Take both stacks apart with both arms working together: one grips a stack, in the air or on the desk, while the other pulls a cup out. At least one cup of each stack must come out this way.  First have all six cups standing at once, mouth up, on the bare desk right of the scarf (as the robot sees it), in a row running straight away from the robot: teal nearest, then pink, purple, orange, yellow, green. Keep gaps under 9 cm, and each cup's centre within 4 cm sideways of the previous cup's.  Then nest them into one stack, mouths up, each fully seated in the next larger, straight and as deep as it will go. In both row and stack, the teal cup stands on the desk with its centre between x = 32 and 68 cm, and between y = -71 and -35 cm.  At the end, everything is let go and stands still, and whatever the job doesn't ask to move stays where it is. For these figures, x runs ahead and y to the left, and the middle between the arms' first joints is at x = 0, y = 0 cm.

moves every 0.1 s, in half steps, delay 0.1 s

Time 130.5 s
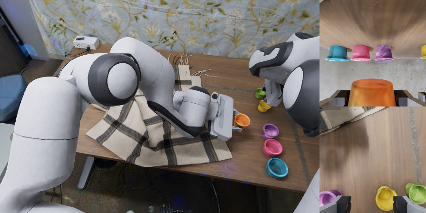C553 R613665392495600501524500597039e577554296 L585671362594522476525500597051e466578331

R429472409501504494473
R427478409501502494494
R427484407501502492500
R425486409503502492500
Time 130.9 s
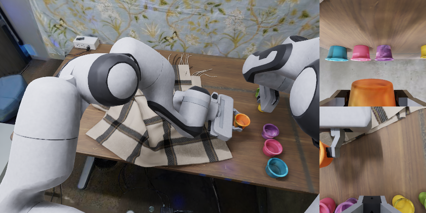C553 R603662382494600501524500597000e573547288 L585671362594522476525500597051e466578331

R425488409503502492500
R425488409503502492500
R427486411503502492500
R450486430503502492500
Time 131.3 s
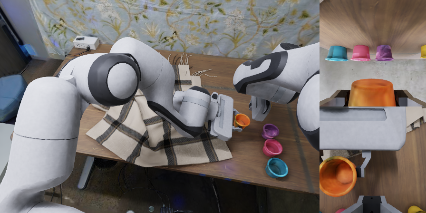C553 R592662373494600501525500597000e569541281 L585671362594522476525500597051e466578331

R459488439503502494500
R464488444503502494500
R476492457503502494500
R483494466503502492500
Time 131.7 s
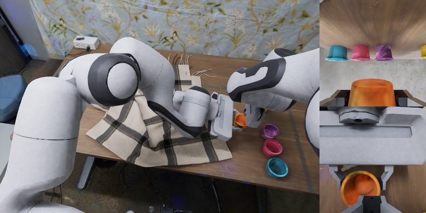C553 R585661366494600502525500597000e567538275 L585671362594522476525500597051e466578331

R492494475503500492500
R497494480503500492500
R498508484503500492500
R498520484503500492500
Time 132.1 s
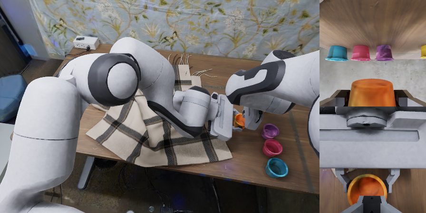C553 R584661364494600502525500597000e567538273 L585671362594522476525500597051e466578331

R496528484501502494500
R496524488
R499526492
R500528498
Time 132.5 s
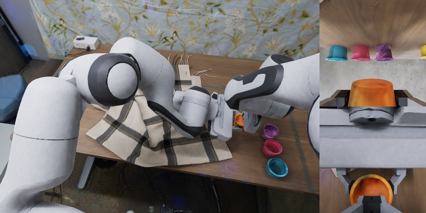C553 R584663363495600503525499597000e567538273 L585671362594522476525500597051e466578331

R500532500
R500534500
R498534500
R498532500
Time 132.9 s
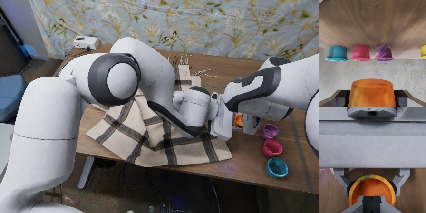C553 R584666363496600503525499597000e567538275 L585671362594522476525500597051e466578331

R498526500
R500520500
R500514500
R500512502
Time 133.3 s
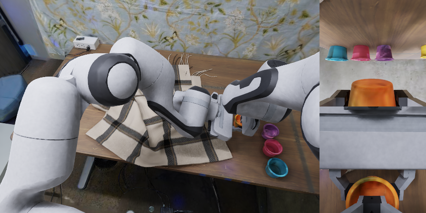C553 R584668363496600502525499597000e567539276 L585671362594522476525500597051e466578331

R500512502
R500512502
R500512500
R500508500
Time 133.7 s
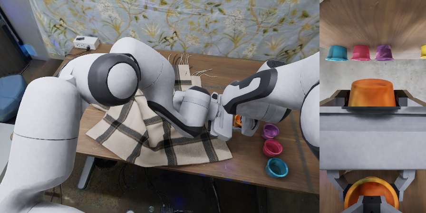C553 R583668363496600503525498597000e567539277 L585671362594522476525500597051e466578331

R502506498
R502500498
hold
hold
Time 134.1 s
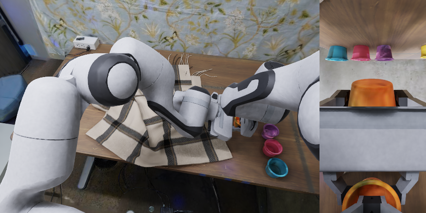C553 R583670363497600502525498597000e567540278 L585671362594522476525500597051e466578331

hold
hold
hold
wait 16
R500500502500500500540
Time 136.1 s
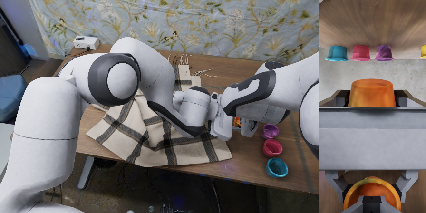C553 R584669363498600503525498597000e567540277 L585671362594522476525500597051e466578331

R500500502500500500540
R500500502500500500536
R500502500500498500529
R500502500500498500529
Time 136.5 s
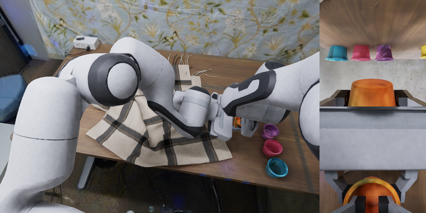C553 R584669363498600503526498597015e567540277 L585671361595522476525500597051e466578331

R500502500500498500529
R500502500500498500529 L500500502500500500526
R500502500500498500529 L500500502500500500526
R500502500500500500529 L500500502500500500519
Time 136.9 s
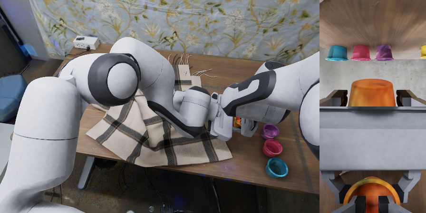C553 R583669363498600503525498597015e567540277 L585671361595522476525500597068e466578331

R500502500500500500529
R502500500500500500529
R502500502500500500529
R502500502500500500529
R520498495500500500529 L486496504500500502500
R539498491500500500529 L471494508501498504500
R563494489500500500529 L443490514501496508500
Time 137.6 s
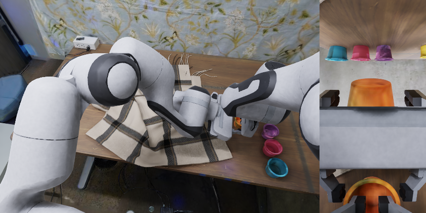C553 R584669362498600503525498597015e567540277 L584671362595522476525500597078e466577331

R579492487500500500529 L421484515501496510500
R585490500498500498529 L405476511500494512500
R583490515498500498529 L396470506500494512500
R576488536498498500529 L397466498498494512500
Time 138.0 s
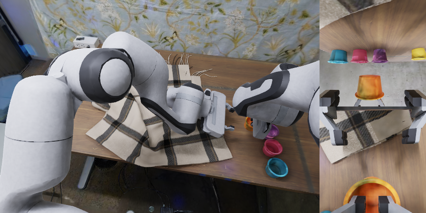C553 R595669360498600503526498597015e570540277 L575670365594527479522499598078e462572329

R572492553498498500529 L398462490498494512500
R572500565496498501529 L401460485498496512500
R573510573496500499529 L403458483498496512500
R573516577494500499529 L403458483498496512500
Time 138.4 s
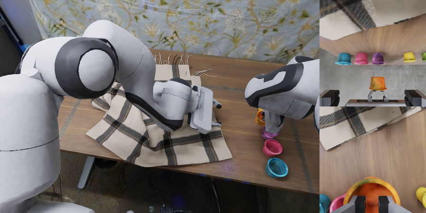C553 R606665365499600503525497597015e573541278 L561666367593533482519499598078e456562324

R573518579494500499528 L403458483498496512500
R571524577494498501528 L403460481497496510500
R571528575496498501529 L404460481497496510500
R562544568496498501529 L404462481499496510500
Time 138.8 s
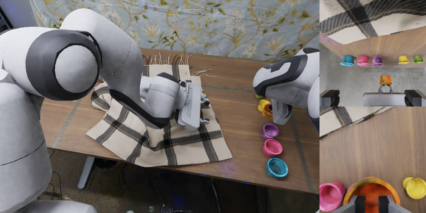C553 R616665373500600502526498597015e576545285 L548660367591539486515500599078e451553316

R553558559496498501528 L404462481500496512500
R533578548496498501528 L404462481500498512500
R519594536496498503529 L404462479498498512500
R508600529498500502529 L404462479498500512500
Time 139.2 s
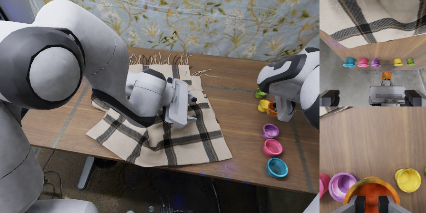C553 R623671379500600500525500597015e580552293 L535655367590543491510499599078e448545306

R504596526500500502528 L408466478498502514500
R501572524502500502528 L430474477498504512500
R499556524502500502529 L440480478497504510500
R499540524504500501529 L451484479497504508500
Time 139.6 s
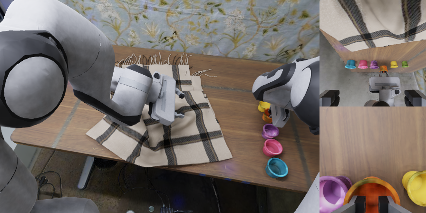C553 R624684379501600499525501597015e582558299 L523649367588547494507499600078e446539297

R499534524504500501528 L453488480497504508500
R501530522505502503528 L457492482497504508500
R501528520503502504528 L465494483495506507500
R501526520503502504529 L470496484495506507500
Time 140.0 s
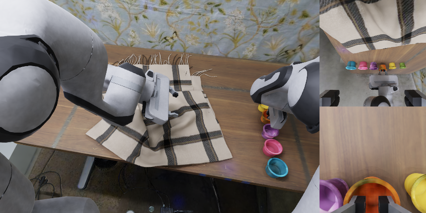C553 R623687380501600499524501597015e583560300 L518647366587550496506498600078e446537291

R501524520503502504529 L473496483495506507500
R499524520504500501528 L474498485497506506500
R499524520504500501528 L474496485497506506500
R499526520504500501528 L474496485497506506500
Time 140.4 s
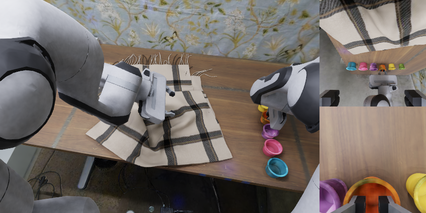C553 R624688380501600499525501597015e584561301 L515646366586551497505498600078e445536289

R499524518503500504528 L476498485495506507500
R499520518503502504528 L482500484495506505500
R501518520503502504528 L486502484495508505500
R501514520502502502528 L490504485497508505500
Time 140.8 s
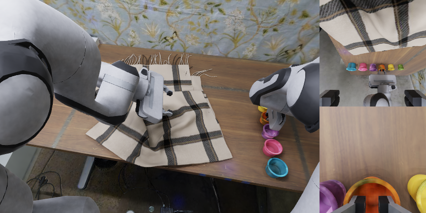C553 R624690380501600499524501597015e584562302 L513645366586552497504498600078e445535287

R501514520502502502528 L492504485497508505500
R499514518503500504528 L492504487497508505500
R498514516503502504528 L492504487497508505500
R498512512503500504528 L492504489496506503500
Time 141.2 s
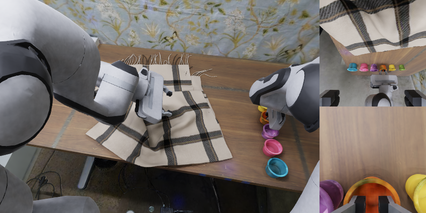C553 R624690381500600499525501597015e584562302 L512645366585552496506499600078e445535287

R499508508502500502528 L495502493
R500502502502500500528 L499502494
R500498500500500500528 L503500495
R498498498500500500528 L504500497
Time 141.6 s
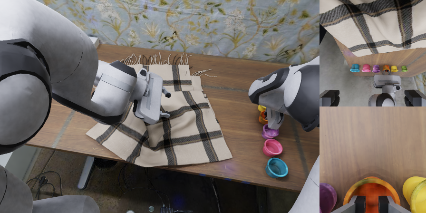C553 R624692383499600500525500597015e584564303 L511646364585553493508500600078e445535287

R497498496500500500528
R497498496500500500528
R497498496500500500528
R497498496500500500528
R499498496500500500528
R499498496500500500528
R499498496500500500528
R499498496500500500528
R499498496500500500528
R499498496500500500528
R499498496500500500528
R499498496500500500528
R499498496500500500528
R499498496500500500528
R499498496500500500485
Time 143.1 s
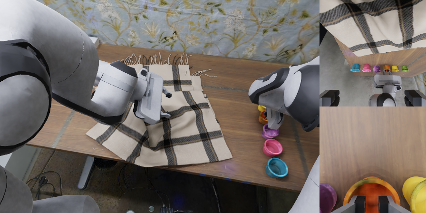C553 R624692383499600500525500597015e584564303 L511645364585553493508500600078e445535287

R497498496500500500485
R498498498500500500489
R500496502
R501494504
